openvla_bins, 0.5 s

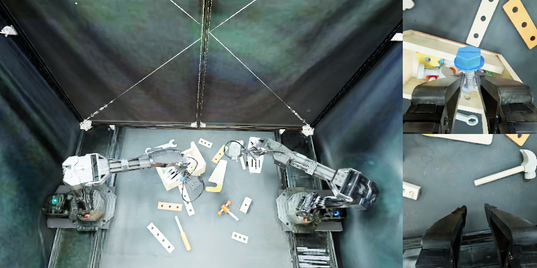R 210 123 1136, -15 36 92, 9 -92 38, 22. L -100 180 1139, -5 44 90, -72 61 -34, 10. Camera 1227, 4 -45 -89

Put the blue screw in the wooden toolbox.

128 128 128 128 128 128 96 121 105 164 128 121 112 0
